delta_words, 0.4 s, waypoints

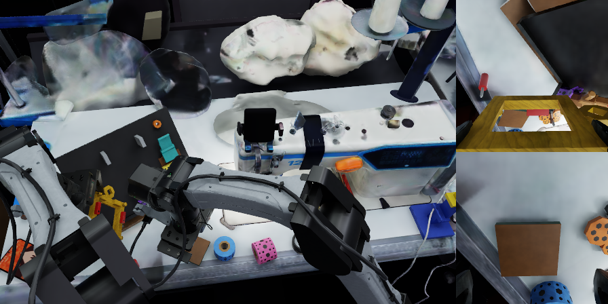R -83 761 316, -2 100 2, 39 -1 92, 89. L -262 665 327, 22 96 15, -1 -16 99, 81. Camera 820, 0 81 58, 100 0 0

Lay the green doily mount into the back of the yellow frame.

R right 3 down 15 near 2 tipnear 1 tipright 1 close 1 L near 1 tipaway 0 close 14
